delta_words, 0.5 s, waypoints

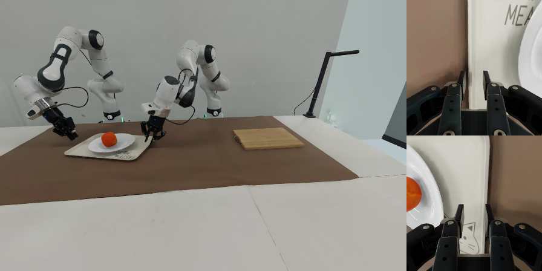R -683 395 894, 55 83 -8, -82 56 14, 28. L -286 415 881, -43 90 7, -89 -43 14, 26. Camera 453, 0 40 92, 100 1 0

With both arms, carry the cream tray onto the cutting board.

R right 2 down 11 near 2 tipnear 1 close 1 L right 2 up 3 away 5 tipaway 1 open 1
